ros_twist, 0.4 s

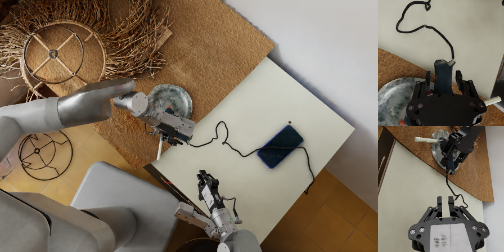R 311 -242 109, 58 66 -47, 69 -9 72, 12. L 405 -124 71, 4 -58 -82, -100 -7 0, 46. Camera 233 -234 1204, 18 9 -98, 44 -90 0

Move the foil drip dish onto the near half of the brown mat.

right_twist: {linear: {x: 0.000, y: 0.000, z: 0.000}, angular: {x: 0.00, y: 0.00, z: 0.00}}
right_gripper: {position: 0.013}
left_twist: {linear: {x: 0.033, y: -0.009, z: -0.088}, angular: {x: 0.02, y: 0.00, z: 0.30}}
left_gripper: {position: 0.001}
